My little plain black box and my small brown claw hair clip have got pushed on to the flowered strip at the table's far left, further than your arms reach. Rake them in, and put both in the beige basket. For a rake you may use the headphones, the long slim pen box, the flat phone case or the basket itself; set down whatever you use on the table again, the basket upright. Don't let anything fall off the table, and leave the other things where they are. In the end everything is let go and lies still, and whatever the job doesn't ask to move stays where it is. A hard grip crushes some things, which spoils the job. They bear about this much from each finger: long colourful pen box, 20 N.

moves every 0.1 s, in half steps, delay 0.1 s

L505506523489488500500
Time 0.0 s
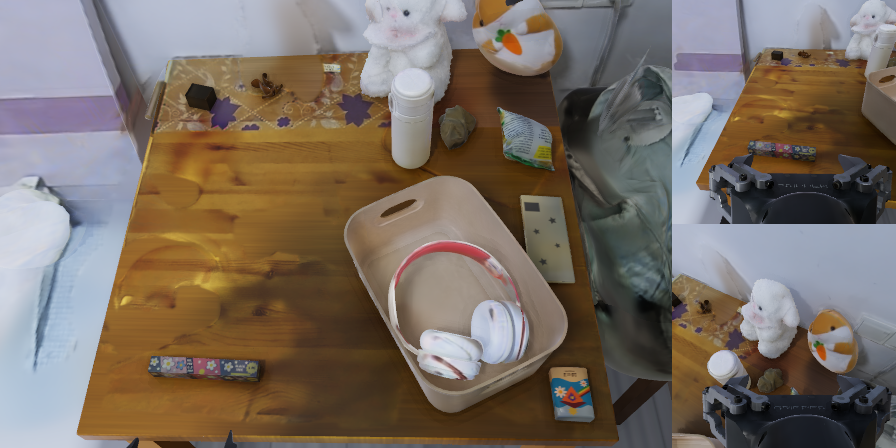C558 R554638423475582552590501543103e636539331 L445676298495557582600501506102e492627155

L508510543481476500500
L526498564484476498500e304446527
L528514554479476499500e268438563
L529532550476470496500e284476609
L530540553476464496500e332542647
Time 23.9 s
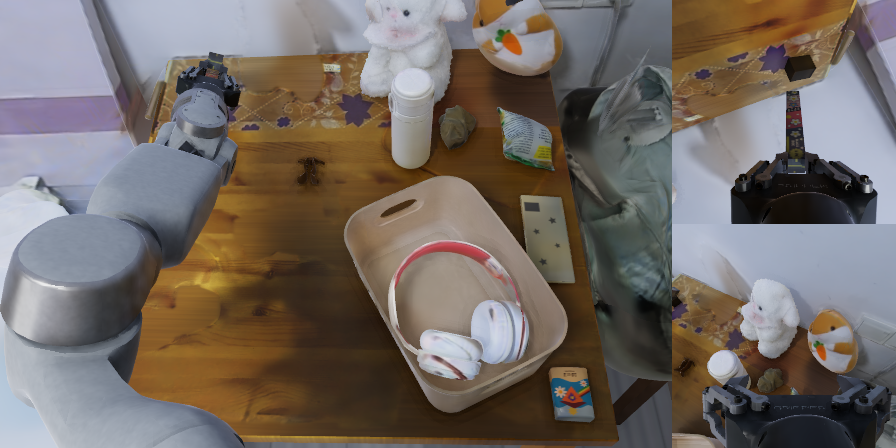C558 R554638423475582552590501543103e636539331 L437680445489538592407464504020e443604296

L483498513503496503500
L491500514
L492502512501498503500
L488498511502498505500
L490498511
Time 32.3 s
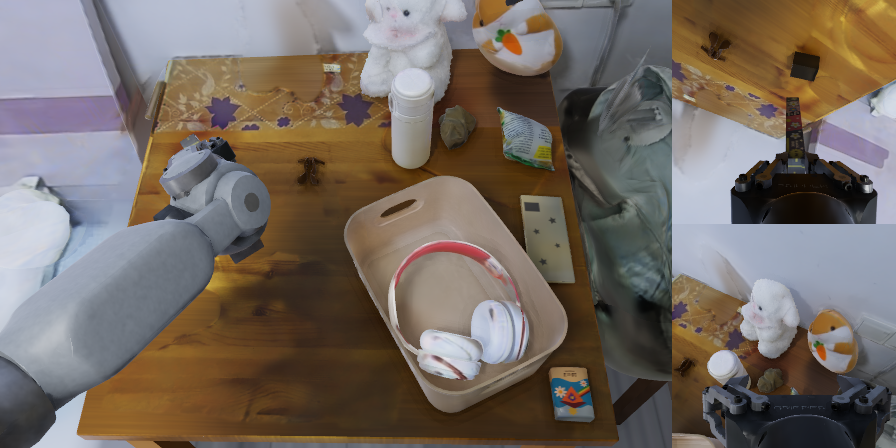C558 R554638423475582552590501543103e636539331 L435676395468559575416519450020e419601262

L503508480518480472500
L501510479518482472500
L500508481517482474500
L500510481516482474500
L502508484518484472500
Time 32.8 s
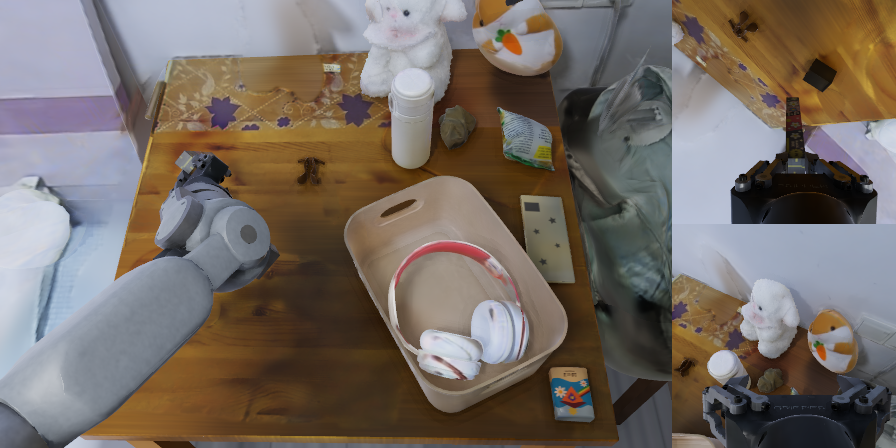C558 R554638423475582552590501543103e636539331 L435677391468553578434547441020e418606256

L500506481518484472500e500538464
L499508478516482472500e503542461
L500508481517482470500
L500508483518484472500
L498508480518486472500
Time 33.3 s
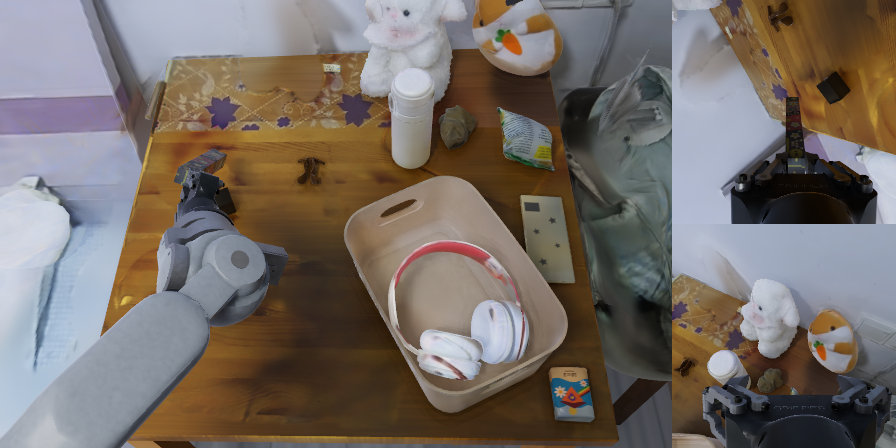C558 R554638423475582552590501543103e636539331 L435678387468549582457569442020e418613248

L499510478517486470500e509540456
L497508480517484470500e514550454
L498510480517484470500
L500512481517486470500
L499514478516486467500
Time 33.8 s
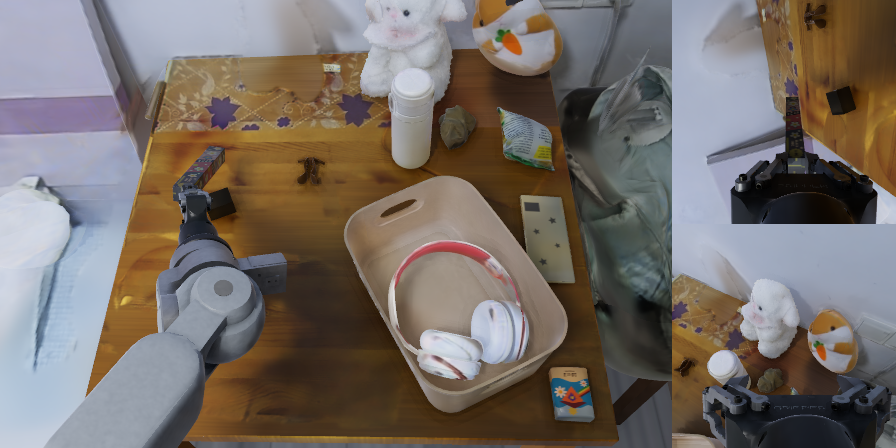C558 R554638423475582552590501543103e636539331 L434680382469542585489587453020e422624237

L497514478516486467500
L497512480515486469500
L500518477513486469500e531546454
L500516477515488469500e537550449
L498520476514488467500
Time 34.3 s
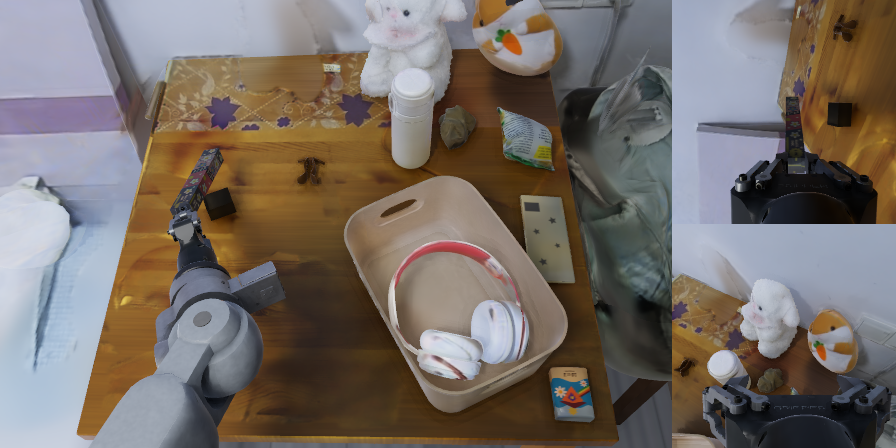C558 R554638423475582552590501543103e636539331 L434683376470539587521592466020e428634226

L493520476512486466500
L495518477514486467500
L499522474512488466500e541538457
L497524473509488467500e545538456
L493524472512486466500
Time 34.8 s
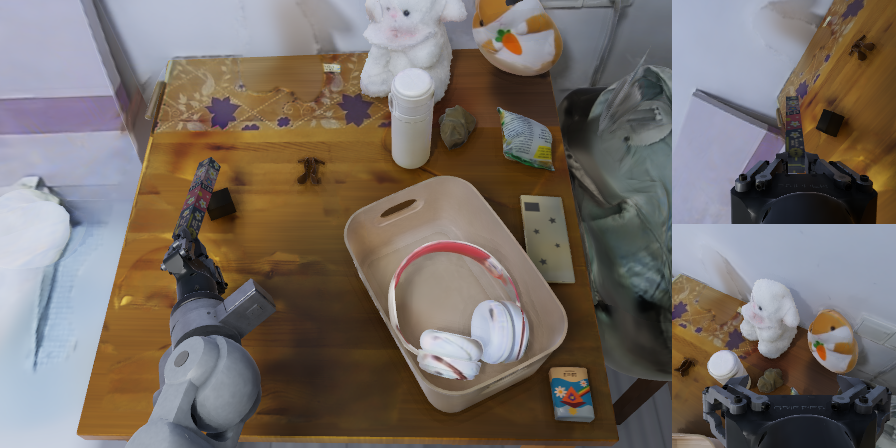C558 R554638423475582552590501543103e636539331 L433688370472538588552583481020e436643215

L495524473512486466500
L493530472507486467500
L490530473507486467500
L491530471507486467500
L490532469507486467500
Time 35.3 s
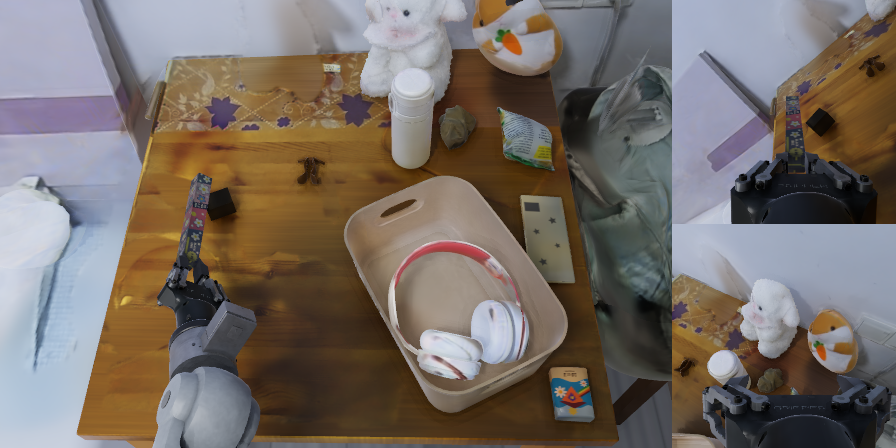C558 R554638423475582552590501543103e636539331 L433693365474538589575566494020e445649207

L490532469507486467500
L490534469507486467500
L492532470508486465500
L492534470507484467500
L492534470506484466500
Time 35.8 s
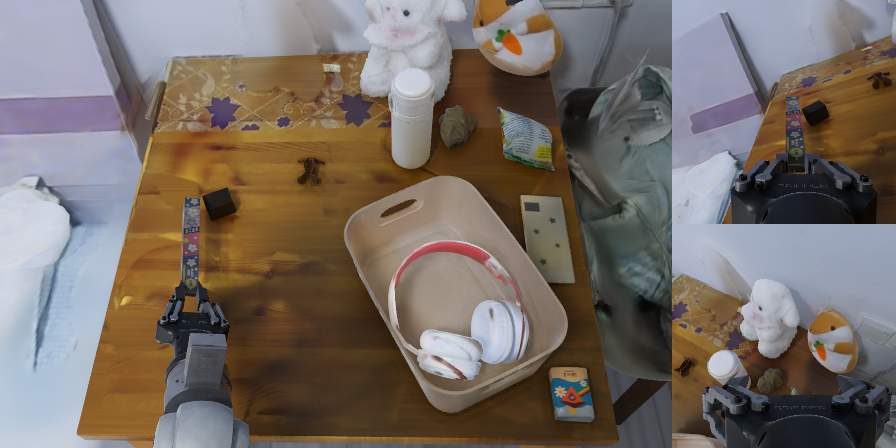C558 R554638423475582552590501543103e636539331 L432700358476539589592538508020e455653200

L494536470506486466500
L489532471507486467500
L493538478505488474500
L494536487503492486500
L496530494501494490500
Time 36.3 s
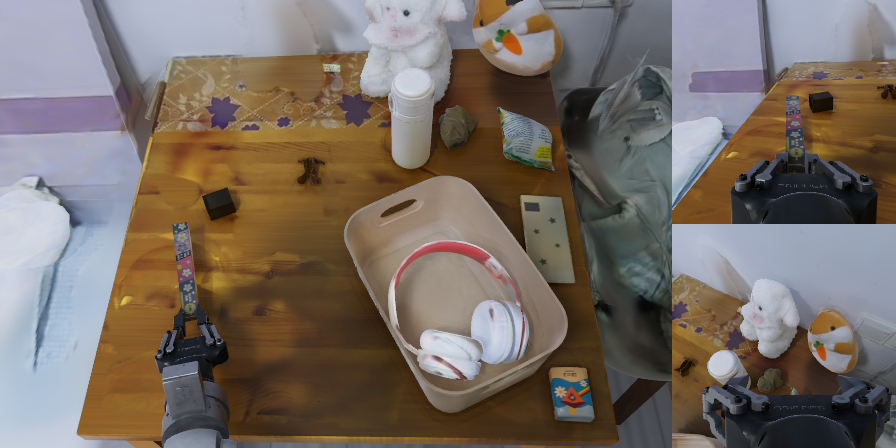C558 R554638423475582552590501543103e636539331 L430709351476541588597509522020e464657196

L495526496501494492500
L497518497503496492500
L497518497502498494500
L495518496500496494500
L497518497500496494500
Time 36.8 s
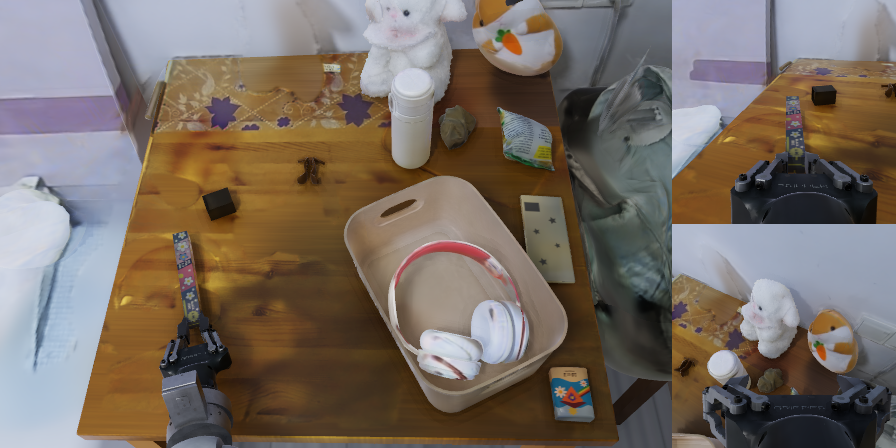C558 R554638423475582552590501543103e636539331 L430713351476541588597502525020e467659197

L497516497502498494500
L497512497
L497508497499498497527e512506502
L498502499501498498527e510506501
L498500499500498500519
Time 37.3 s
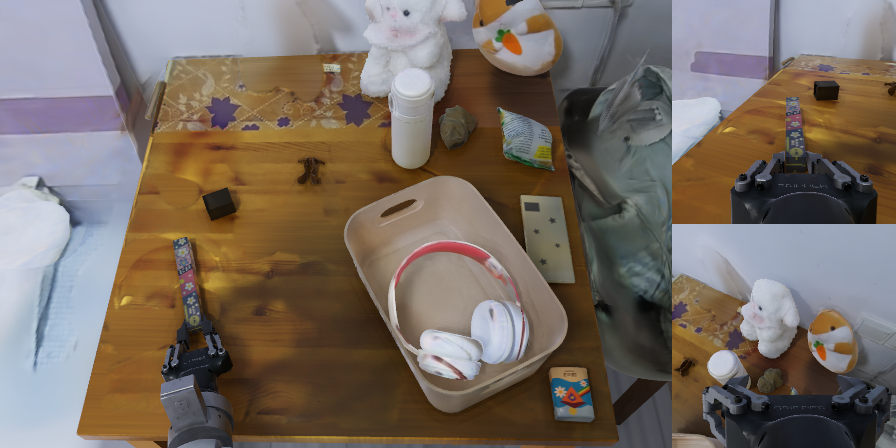C558 R554638423475582552590501543103e636539331 L430716350476541588596499526033e469660197

L498502499500500500506
hold
hold
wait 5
L502460513491498497500
L505420527482496496500
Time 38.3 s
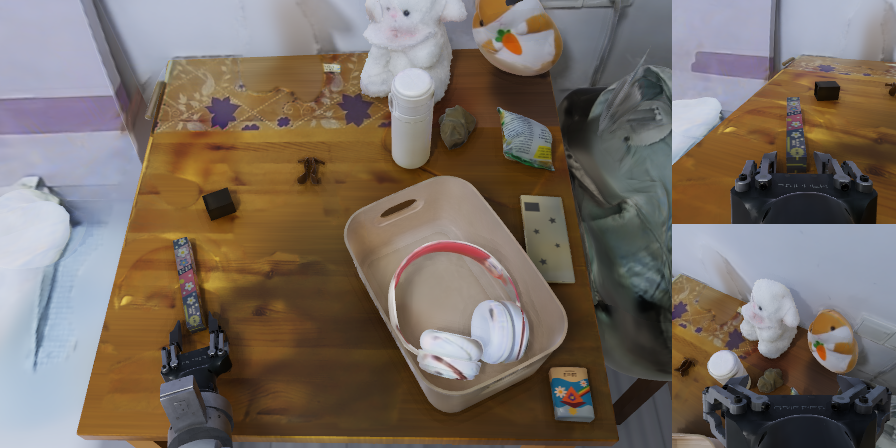C558 R554638423475582552590501543103e636539331 L430716350476541588596499527046e469660197

L507396564480498495508
L513424577474498491508
L512452581473496493512
L511474576472498494508
L502500543477500498505e376416588
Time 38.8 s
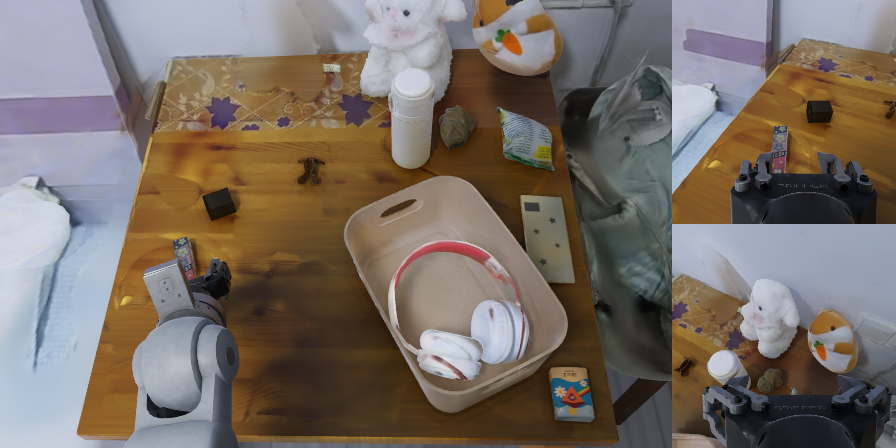C558 R554638423475582552590501543103e636539331 L432701364478562575595496531055e454658216

L495500545477498498508e413420597
L508508556471496492507
L495490551482498498505
L494500547480498497506e466424598
L502512547475496493505e472410615
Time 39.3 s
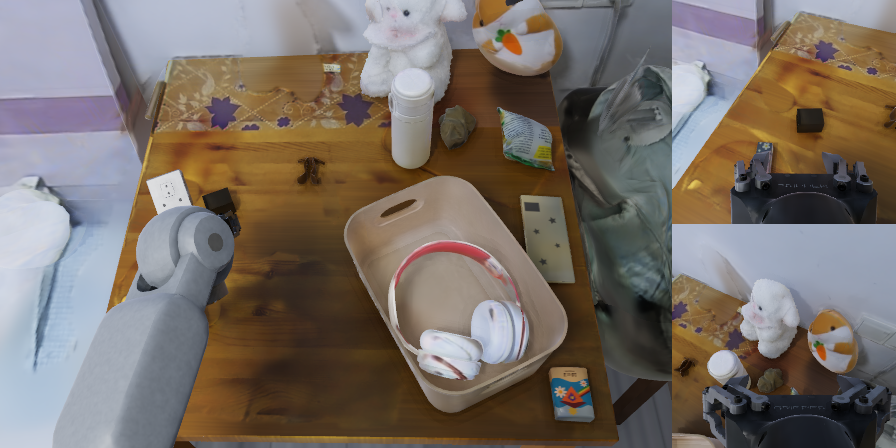C558 R554638423475582552590501543103e636539331 L434700378481577561594497534066e431638243

L489494555482496498500
L488508540484498498500
L496514530485498499500e503446569
L493508527489498500500
L494508523492498499500
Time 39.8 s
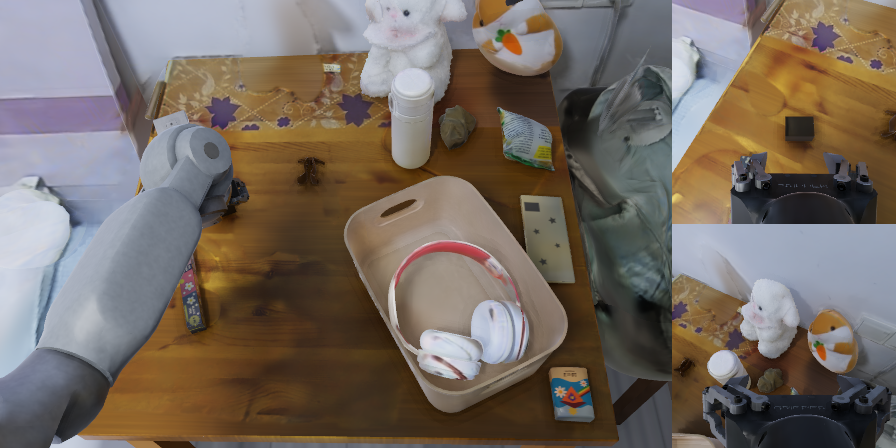C558 R554638423475582552590501543103e636539331 L436703389485588545593498536070e428619268

L497508516492498497500
L495504513494498498500e506466532
L496502511496500501500
L496504511496500501500
L502506511494500498500
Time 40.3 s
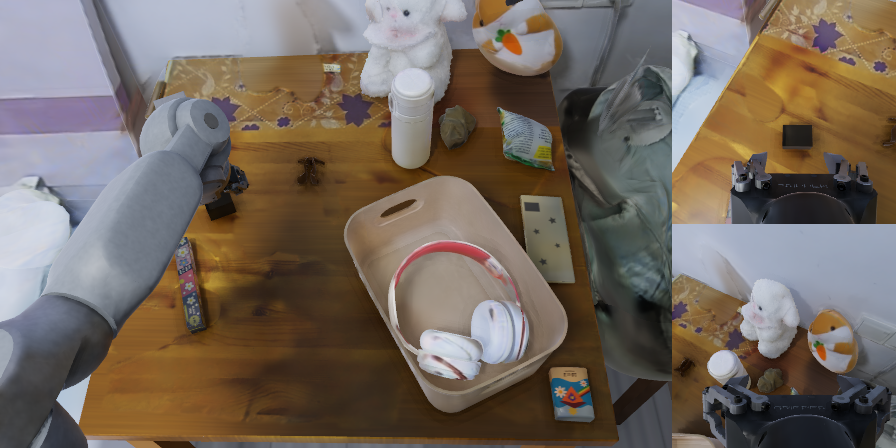C558 R554638423475582552590501543103e636539331 L436704393485590540593499537070e430613276

L500504513
L495502507
Le500480511
Le500480511
L496498501
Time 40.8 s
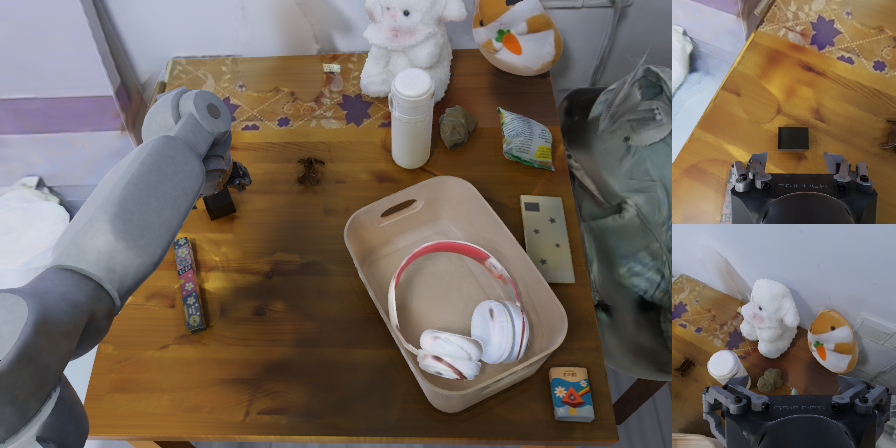C558 R554638423475582552590501543103e636539331 L437705395486592538593498537070e431608281

hold
hold
hold
hold
hold
hold
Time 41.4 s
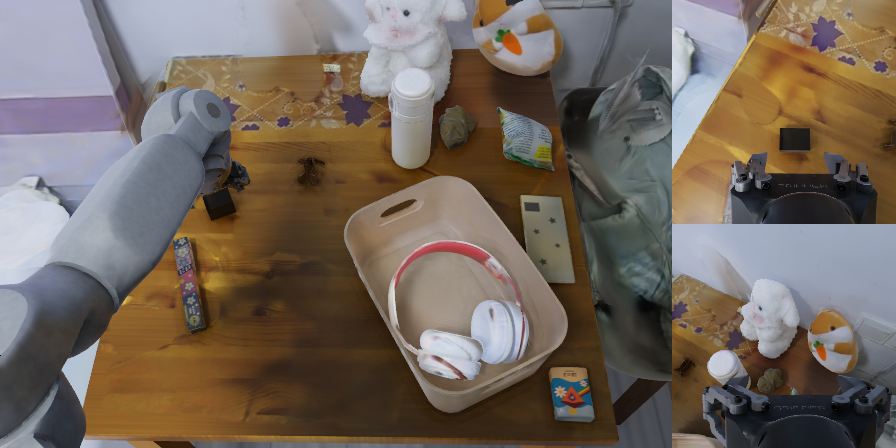C558 R554638423475582552590501543103e636539331 L436705395486591538593499537070e431607281

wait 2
L496520511
L493540519
L493546514
L490528505e515488524
L491520507e513480524
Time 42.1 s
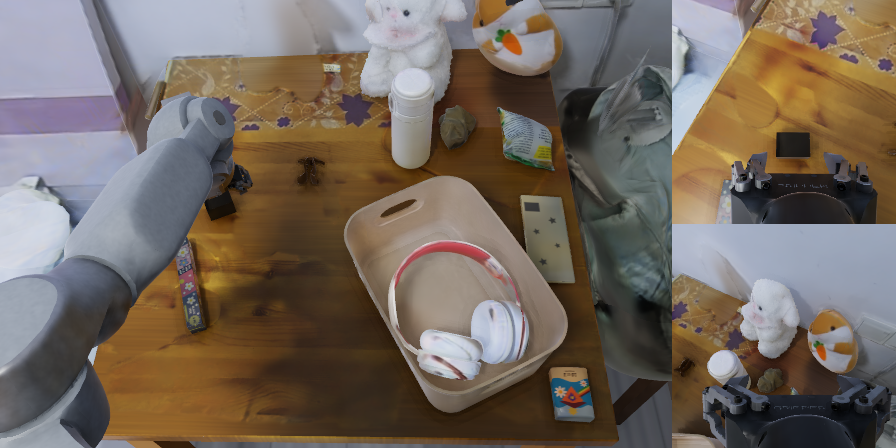C558 R554638423475582552590501543103e636539331 L436710398487591538593498536070e434609285

L490518511
L495520509
L494518506
L494516504e514490520
L497516503e514486520
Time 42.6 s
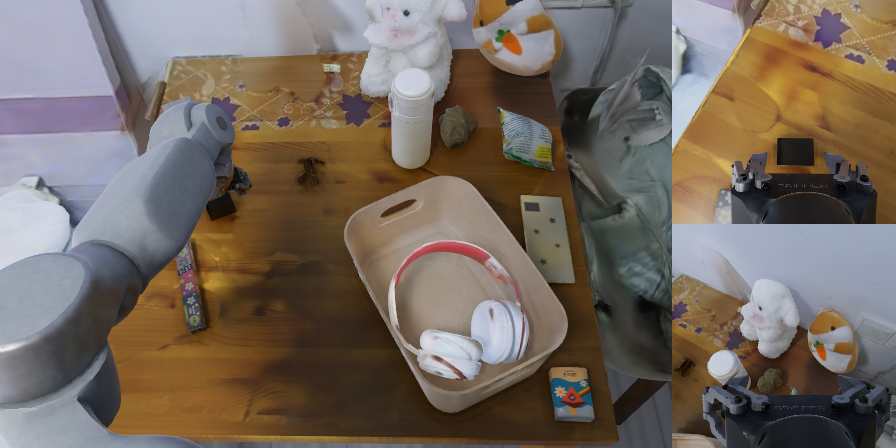C558 R554638423475582552590501543103e636539331 L435715400486591538593498537070e437608289

L494510506
L496510505
L499512504
L500510500498500499460e511494512
L500506500498500499460e507492511
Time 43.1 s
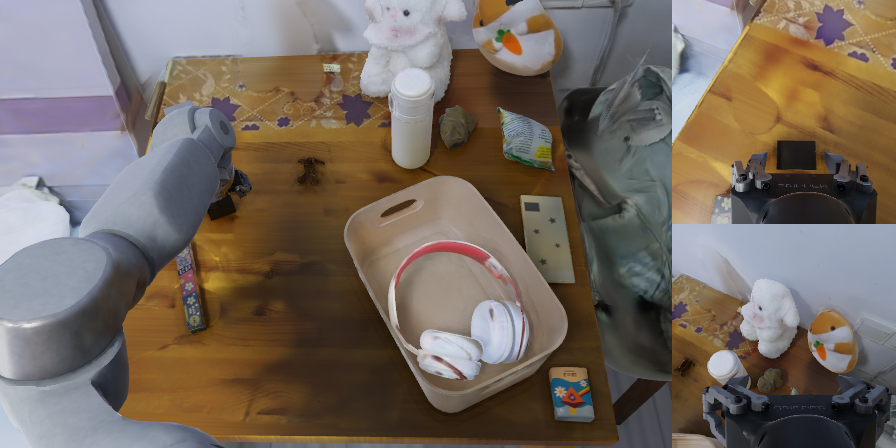C558 R554638423475582552590501543103e636539331 L434718401487592538593498537064e440606292

L495498502499500502460
L499498502499500502460
L502500501500500500460
L502500501500500500460
hold
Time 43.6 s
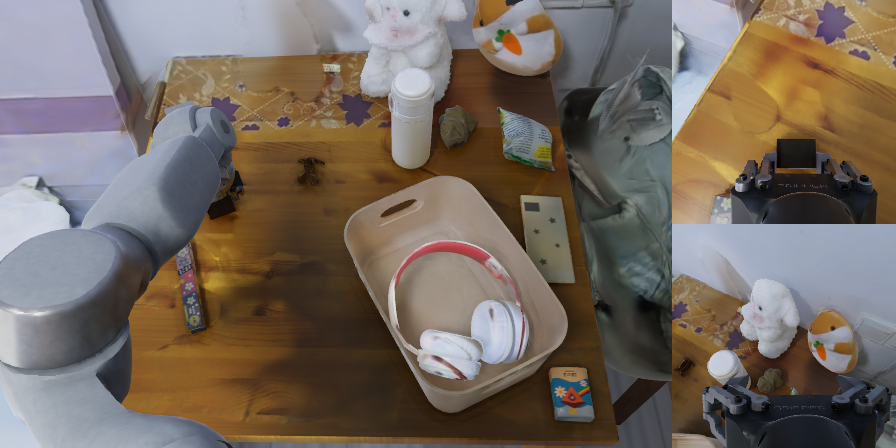C558 R554638423475582552590501543103e636539331 L434719401486592537593499537044e441605293

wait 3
L514456496498500499490
L527414490496500499490
L539388497499502497490
L547396493497502497490
L554406485495502496490
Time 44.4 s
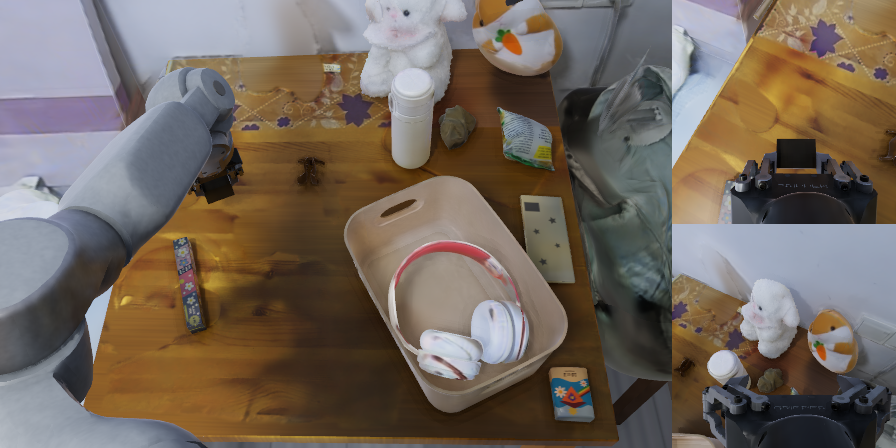C558 R554638423475582552590501543103e636539331 L437704400486593535592500539044e436598290

L560406485495502496490
L574420477495502496490e496446499
L584432472493502495490e501452503
L578458470492502499490
L574476475494502498490
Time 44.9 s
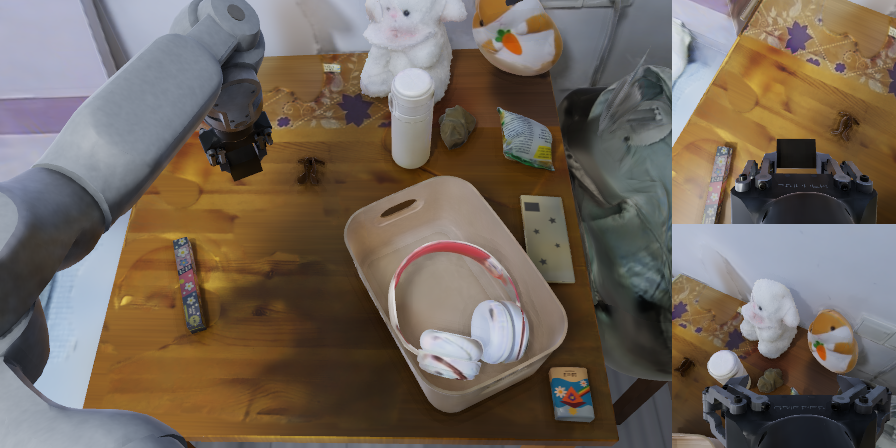C558 R554638423475582552590501543103e636539331 L454682393489595528592499540044e434585289

L573484475
L568488475496500499490
L574494475494500498490
L574496475494502498490e511522512
L571498474495502496490e509528510
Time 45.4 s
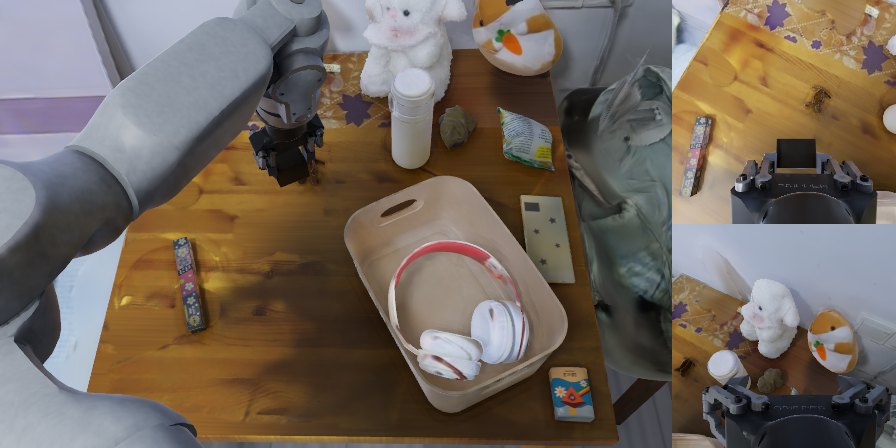C558 R554638423475582552590501543103e636539331 L470679387490597524591499541044e436583292

L573502473495500496490
L573500475494500498490
L575500473495502496490
L571500474495502496490e518522515
L569502473494500498490e519528517
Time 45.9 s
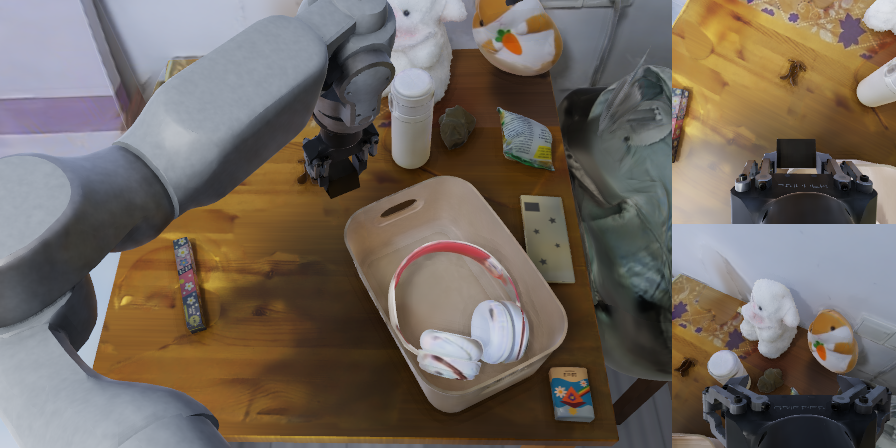C558 R554638423475582552590501543103e636539331 L489678380493598519591499541044e440587296

L573504473495500496490
L573502473495500496490
L569502473494500498490
L560526479e526536517
L550550484497502497490
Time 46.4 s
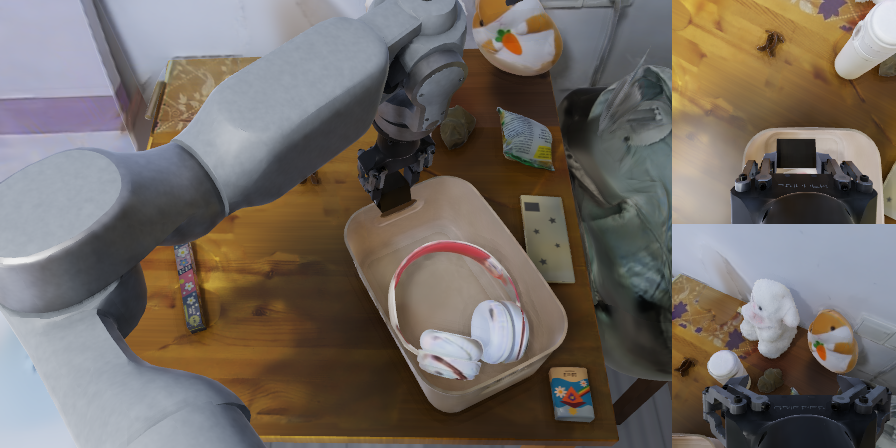C558 R554638423475582552590501543103e636539331 L505679374494599514591499542044e446591300

L535552485494500498490
L513554498
L500566506
L493566502e506552494
L497564503e509556493
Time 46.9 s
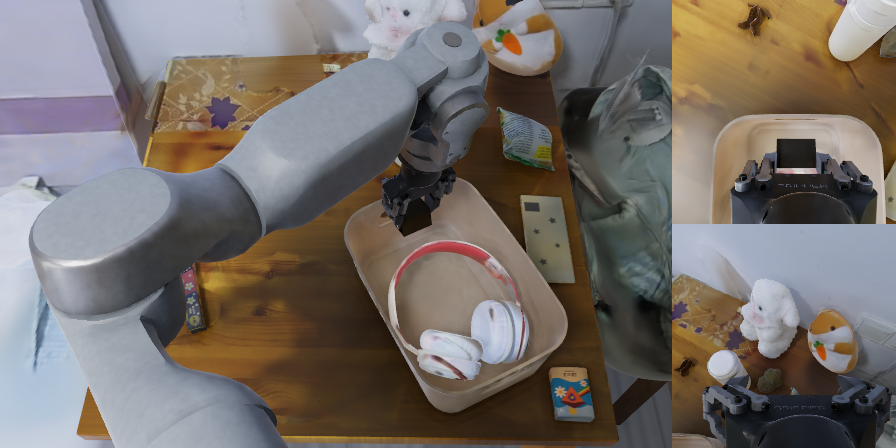C558 R554638423475582552590501543103e636539331 L512692372495599513591499542044e451600303

L501562504
L499558502
L497534501
L497530501
L499530504e506526494
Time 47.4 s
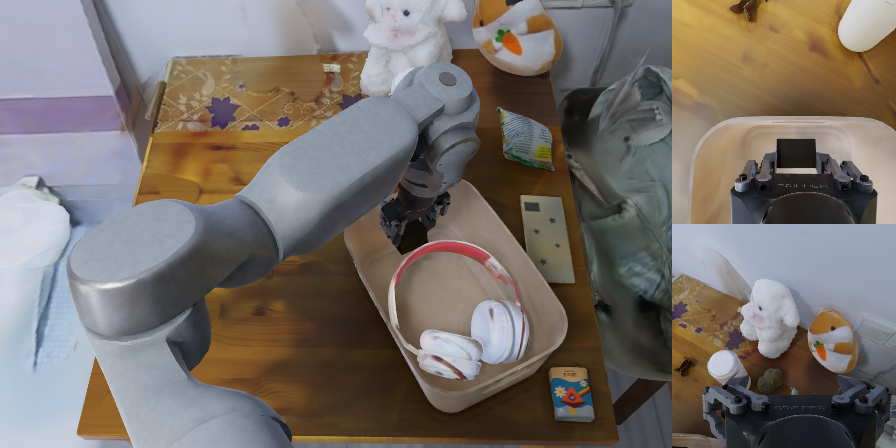C558 R554638423475582552590501543103e636539331 L512706373495599512591499542044e453610302

L496534499e506528494
L500526500
L501518504
L501516503
L500516500
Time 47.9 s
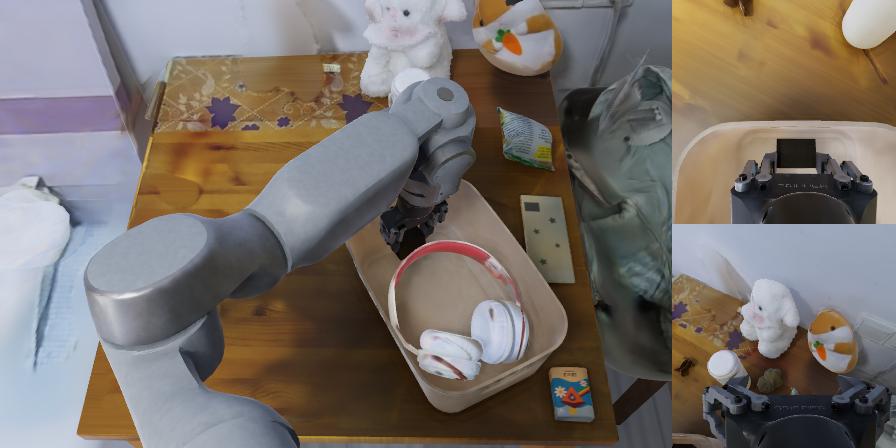C558 R554638423475582552590501543103e636539331 L511712374495599512591499542044e455613301

L500516500
L498516499
L498514499
L500508500
L501504498
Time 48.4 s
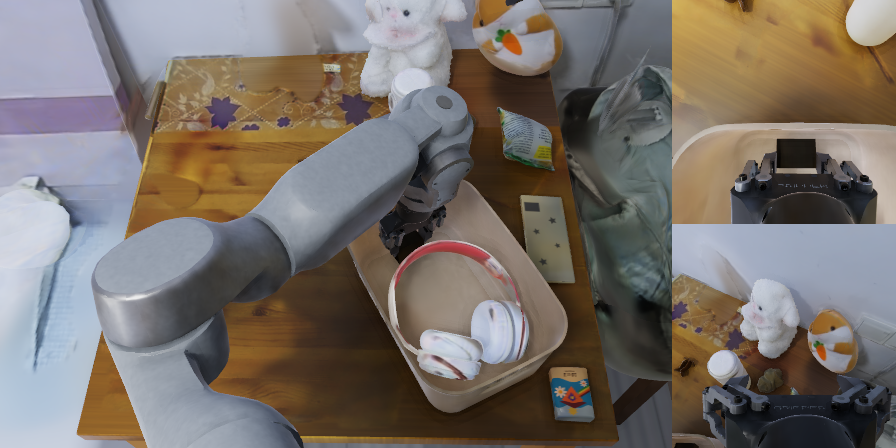C558 R554638423475582552590501543103e636539331 L511716374495599512591499542044e455615301

hold
hold
L501502498500502500518
L501502498500502500518
L501502498500500500515
L500502500500500500505
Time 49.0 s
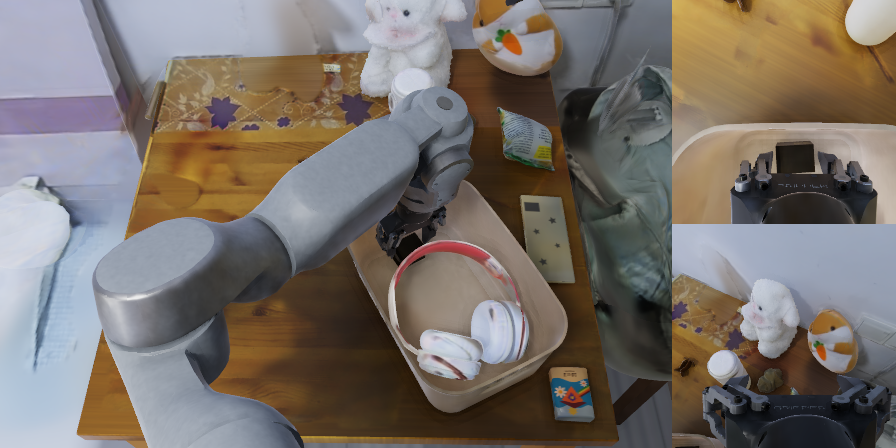C558 R554638423475582552590501543103e636539331 L511716374495599512591499542056e456615301

hold
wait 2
L501452498
L502404494
L509374503
L511378500
